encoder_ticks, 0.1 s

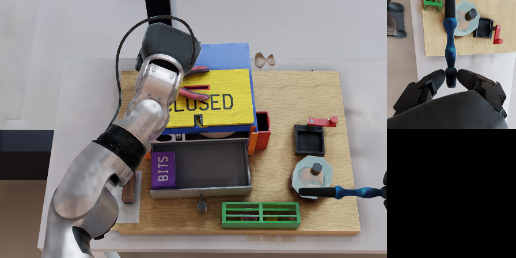R joints -1 -88 28 -16 13 21 -26, 284 -286 131, 31 21 -93, 95 2 32, 18, tips -11 64 126, -11 90 123, -47 34 57. L joints -79 21 -61 49 35 18 -24, 452 63 180, 5 -3 -100, 90 -42 5, 16, tips 23 65 119, 27 87 123, 51 33 44. Camera 3 2 892, 45 3 -89, 4 -100 -1
2039,1046,2369,1872,2193,2286,1755,18,-11,64,126,-11,90,123,-47,34,57,1148,2291,1357,2601,2445,2249,1777,16,23,65,119,27,87,123,51,33,44

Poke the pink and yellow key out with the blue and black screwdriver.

2087,1113,2389,1991,2123,2165,1651,0,-11,64,126,-11,90,123,-47,34,57,1148,2291,1357,2601,2445,2249,1777,22,23,65,119,27,87,123,51,33,44
